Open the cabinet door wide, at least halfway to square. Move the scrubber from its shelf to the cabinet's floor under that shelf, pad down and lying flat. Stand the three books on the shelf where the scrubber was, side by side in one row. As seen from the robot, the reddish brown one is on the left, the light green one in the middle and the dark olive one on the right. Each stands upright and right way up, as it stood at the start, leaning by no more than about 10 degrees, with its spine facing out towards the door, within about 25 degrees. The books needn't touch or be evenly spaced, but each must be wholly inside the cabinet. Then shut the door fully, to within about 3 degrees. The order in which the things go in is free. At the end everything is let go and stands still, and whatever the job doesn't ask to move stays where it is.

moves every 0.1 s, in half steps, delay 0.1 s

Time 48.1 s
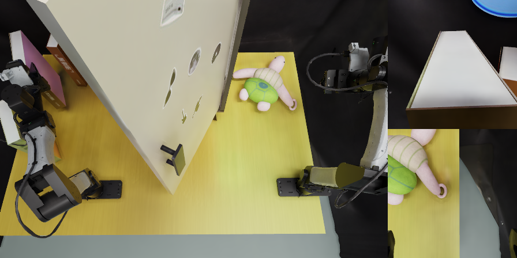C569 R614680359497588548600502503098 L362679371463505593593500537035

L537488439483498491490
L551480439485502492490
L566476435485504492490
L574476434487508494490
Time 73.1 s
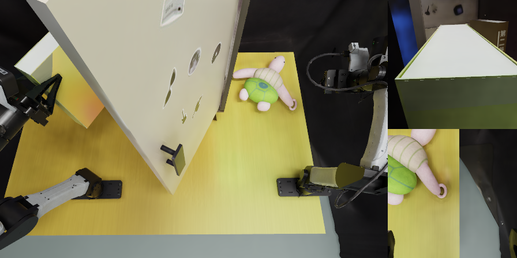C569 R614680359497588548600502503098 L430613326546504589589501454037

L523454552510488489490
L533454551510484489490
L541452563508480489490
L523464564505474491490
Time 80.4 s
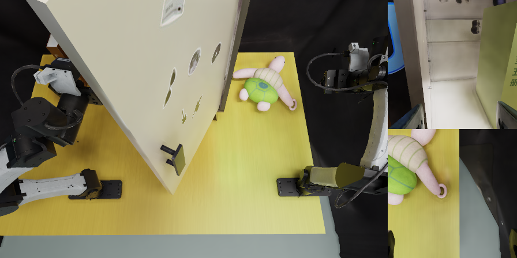C569 R614680359497588548600502503098 L437629340516497599599497484059

L471546502499512508500
L473540502501512506500
L471544508503508505500
L456552514503504505500
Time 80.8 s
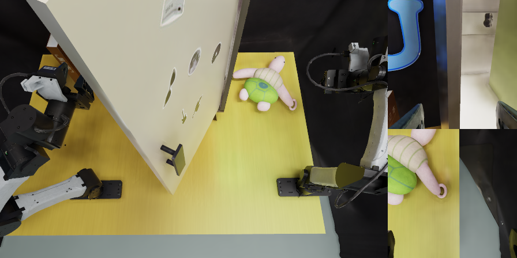C569 R614680359497588548600502503098 L426636341514496599599498486059

L458542524508502501512
L465532533510504499512
L482526538512508500506
L487526547510510501507
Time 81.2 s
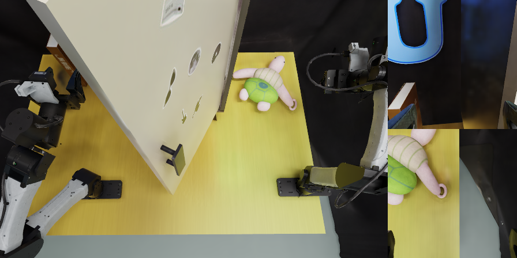C569 R614680359497588548600502503098 L414645346503494600600499497070

L490522553510510501507
L483522560508508501500
L493516551506508501500
L488522555504510501507
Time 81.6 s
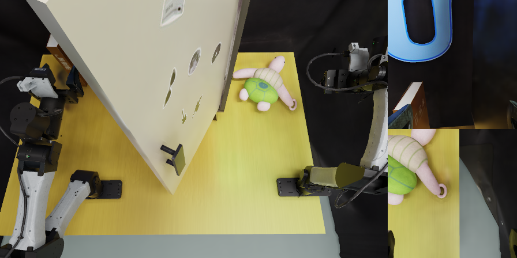C569 R614680359497588548600502503098 L408651354501493600600501499077

L482522556506508501507
L469530562506506501500
L480524552504508501500
L479524549504510503507
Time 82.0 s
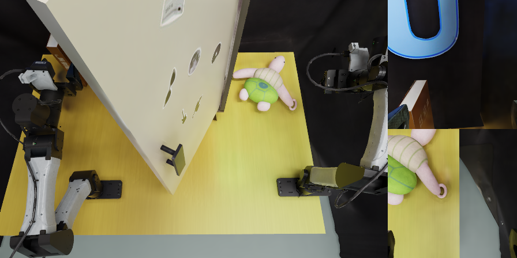C569 R614680359497588548600502503098 L403657362501494600600501499083

L475520547508510503507
L464528555506508503500
L475524545506508503500
L473528545504508503507
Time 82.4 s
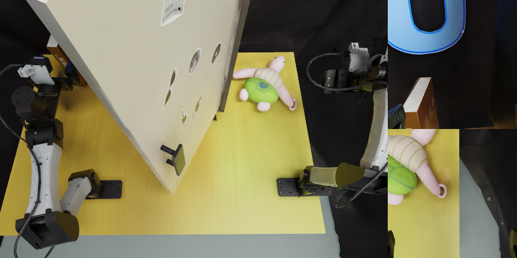C569 R614680359497588548600502503098 L396663371502495600600502498089

L470530542506508503507
L459530547508508503500
L468528538506508503500
L471532536504508503500
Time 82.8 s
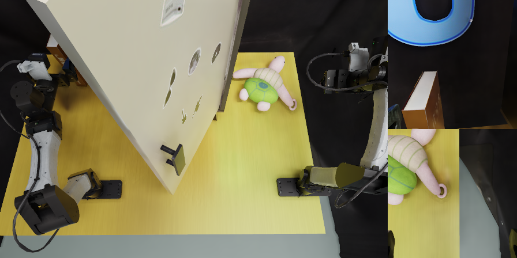C569 R614680359497588548600502503098 L389671377503496600600502497096

L469530534504508503500
L456542540502506500500
L465540531
L470538528498506500500
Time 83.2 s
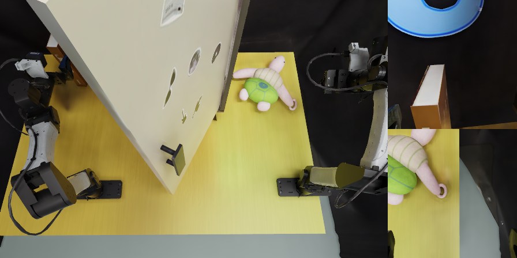C569 R614680359497588548600502503098 L382678383504498600600502496096

L476530523500506500500
L472530524
L475528523
L484514516502504500500
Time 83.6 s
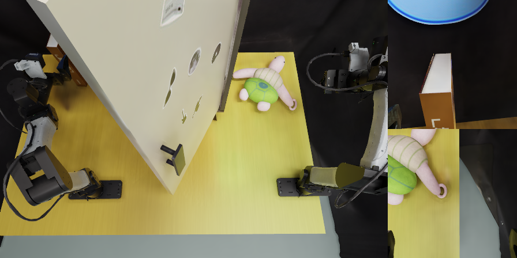C569 R614680359497588548600502503098 L377684386506499600600501494096

L488510512500502500500
L488510510
L486514512498500498500
L484516514
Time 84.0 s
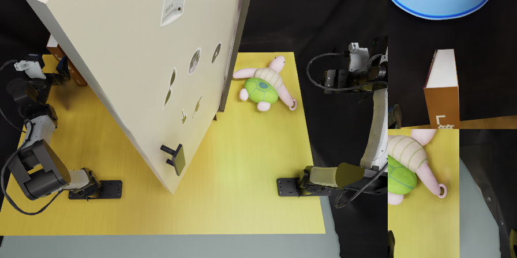C569 R614680359497588548600502503098 L376686387506500600600501494096

L486514512498500498500
L486512512498500498500
L486512512
L488508510
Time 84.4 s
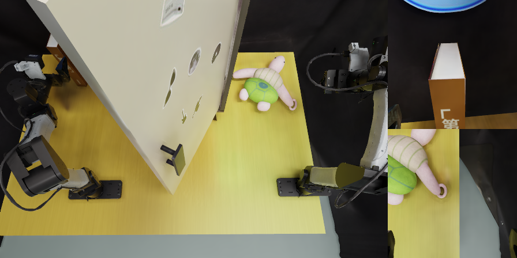C569 R614680359497588548600502503098 L374688387505501600600500495096

L493502509
L495498507
L497496508
L497496508
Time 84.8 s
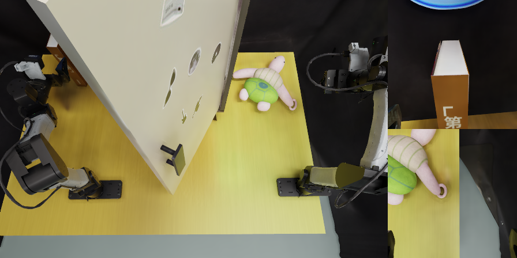C569 R614680359497588548600502503098 L374689388505501600600499495096

L497498508
L497496506
L497494506
L497492504
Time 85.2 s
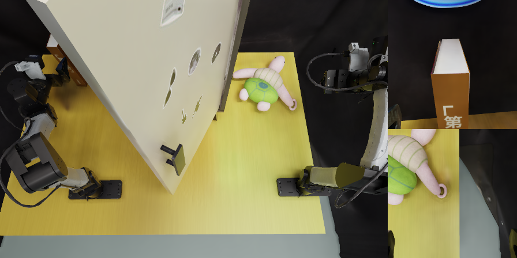C569 R614680359497588548600502503098 L374689388506502600600499494096

L498494502
hold
hold
hold
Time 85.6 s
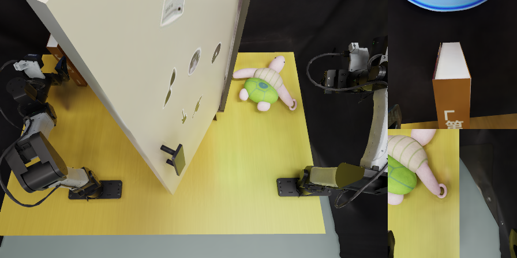C569 R614680359497588548600502503098 L373688389506501600600499494096

L493504519500496500500
L488508541502494500500
L491518563502494500491
L498526572502494500491
L506524568502496500485
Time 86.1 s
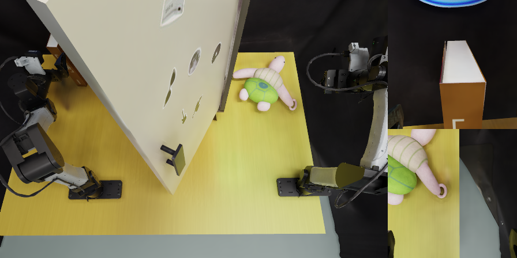C569 R614680359497588548600502503098 L372692397505502600600499495088

L506518559502496502490
L503512549502498502488
L504512545502498502493
L502508527500498500481
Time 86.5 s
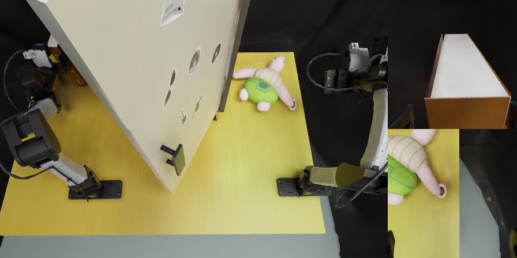C569 R614680359497588548600502503098 L372696406505502600600499495072

L505504511500498500484
L504498501500498500460
L504498501500498500460
L504498501500498502460
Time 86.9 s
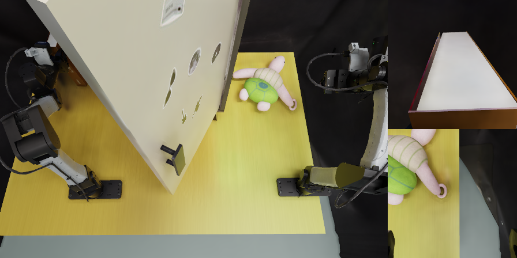C569 R614680359497588548600502503098 L372697407505502600600498495037

L504498499500498502464
L504498499500498502464
L504498499500498502464
L502488498496498499490
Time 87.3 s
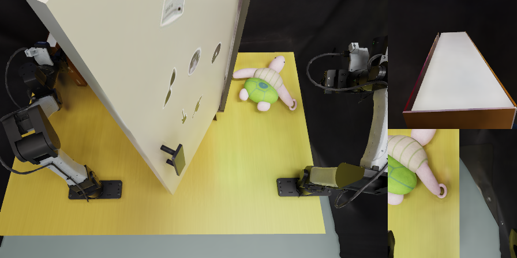C569 R614680359497588548600502503098 L372697407504502600600498496037

L502476498492500497490
L508450487490498497490
L516428476490496497490
L527412468496496499490
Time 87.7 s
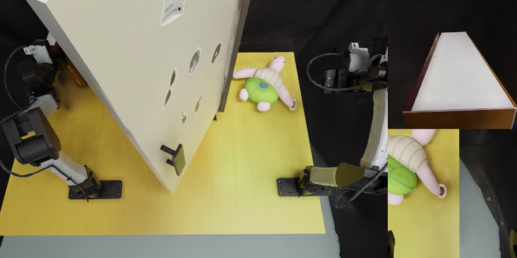C569 R614680359497588548600502503098 L372695406502509600600495498037

L531398466505498505490
L526400471513500508490
L522406475517502509490
L512428486515502508490
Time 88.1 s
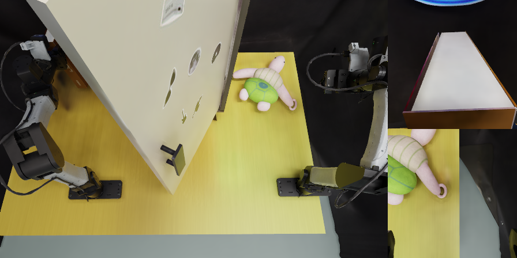C569 R614680359497588548600502503098 L377685402502509600600496498037

L505442491513500506490
L503448494513500506490
L503448494515500506490
L505444495515502508490
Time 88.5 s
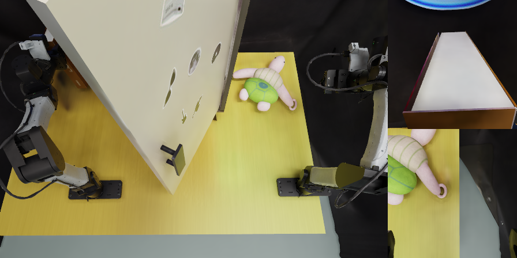C569 R614680359497588548600502503098 L377684401502510599600495499037

L505444495517502509490
L505446497515502508490
L503456496513502506490
L502470500509502505490
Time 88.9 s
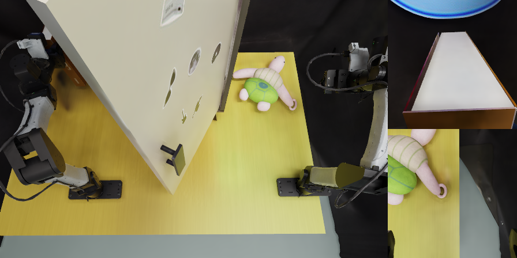C569 R614680359497588548600502503098 L378679401501506600600497499037

L502486500506502503490
hold
L502504500
L500506500
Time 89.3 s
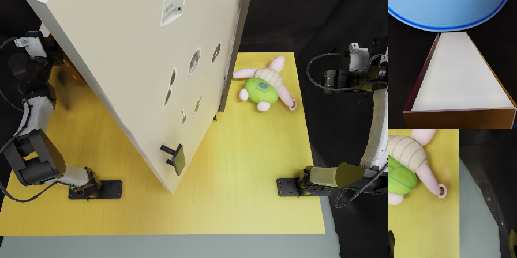C569 R614680359497588548600502503098 L378677401502503600600499498037

L500506500
L500508500
L498508500
L498508502
L498508500
L498508500
L498508502
L500508502
L500508502
L500508502
L498508500
L498508500
L511502479492496497490
L526498457484492496490
L538486435482490495490
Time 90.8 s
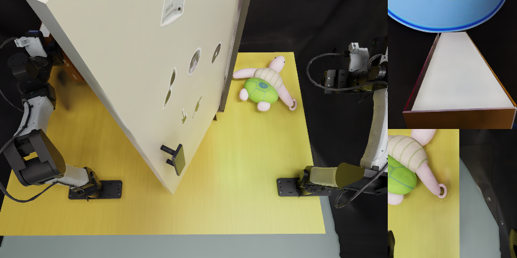C569 R614680359497588548600502503098 L379677399501504600600498499037

L544474421482490495490
L539476423484490498490
L535490426482490497490
L532502430480490497490
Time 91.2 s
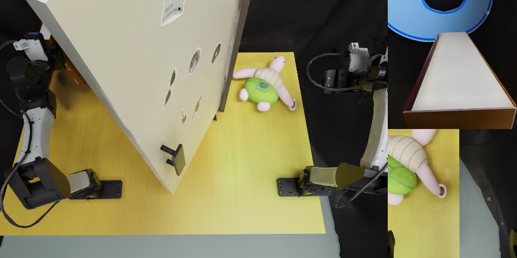C569 R614680359497588548600502503098 L387666387500504600600499501037

L532504430480490495490
L524510445482492497490
L522508443484492498490
L521502438484492498490
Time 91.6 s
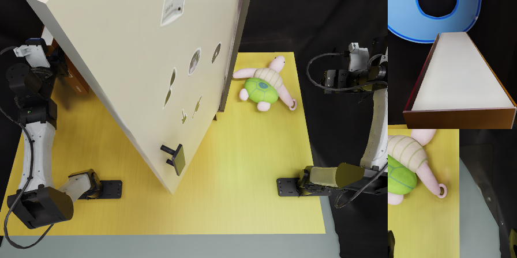C569 R614680359497588548600502503098 L393662378498507600600499502037

L528492429486492498490
L521490440490494499490
L519482436492494501490
L518476432492492501490
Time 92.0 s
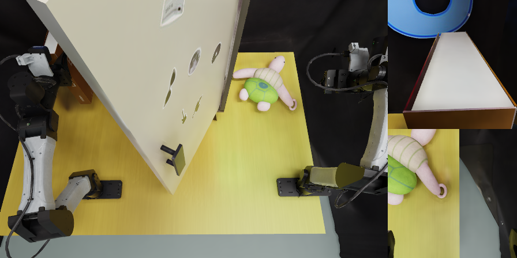C569 R614680359497588548600502503098 L398660368497510599600499503037

L524472421492494501490
L518474434494496501490
L512478431494494501490
L510486431492496501490
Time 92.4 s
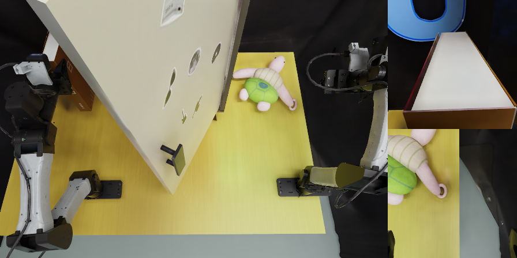C569 R614680359497588548600502503098 L402653357497509600600500503037

L518486420490498501490
L509490435492498501490
L510488429492500501490
L511488425492500501490
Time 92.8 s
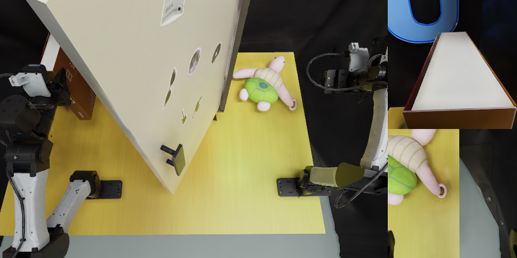C569 R614680359497588548600502503098 L406649346499508600600501501037

L516494419490502503490
L512496429492502501490
L496496427492502501490
L485496423490500503490
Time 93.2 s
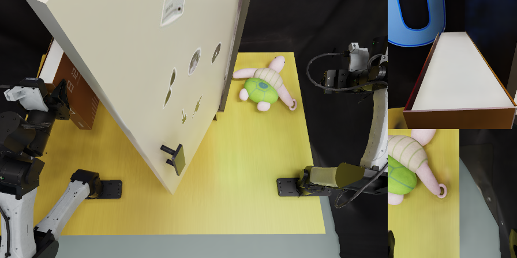C569 R614680359497588548600502503098 L411645335506508600600502494037

L488494413490504503490
L502496428490510501490
L520482420494522499490
L527466413498530500490
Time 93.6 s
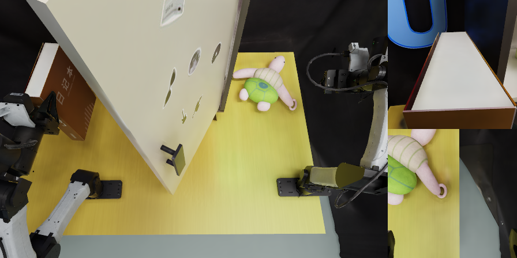C569 R614680359497588548600502503098 L410640323510507599599501490037

L524450419500538498490
L528440435503546496490
L540442477496550497490
L544444516492540501490
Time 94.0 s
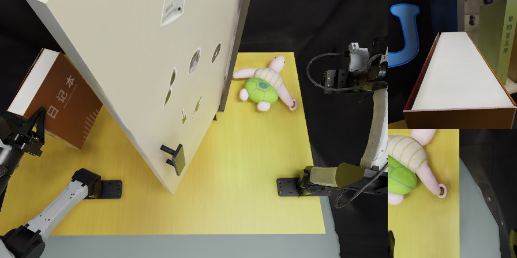C569 R614680359497588548600502503098 L415625307538495592592500462037

L563442556490526503490
L574436575492518503490
L565448584492500503490
L553454580494488499490
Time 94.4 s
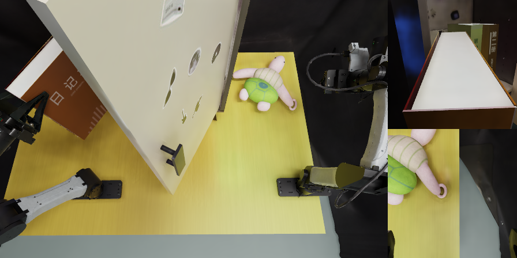C569 R614680359497588548600502503098 L427612316556498583583500444037

L529460581498472498490
L508468560501474496490
L514468557501476494490
L528470557501478496490
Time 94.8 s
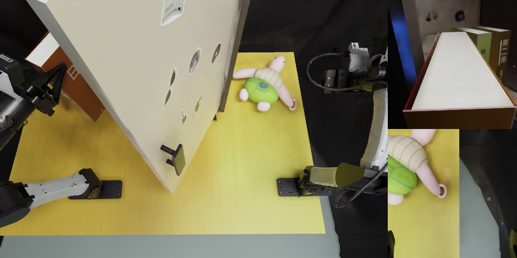C569 R614680359497588548600502503098 L432608327545500589589501455037

L539468568501474496490
L529480563498474498490
L529490567496470497490
L527492563498470498490
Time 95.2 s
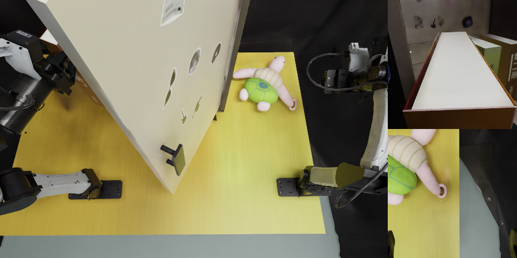C569 R614680359497588548600502503098 L441605337537501593593502463037

L533486567499466496490
L519486551501472494490
L518490555501474494490
L518496559499474494490
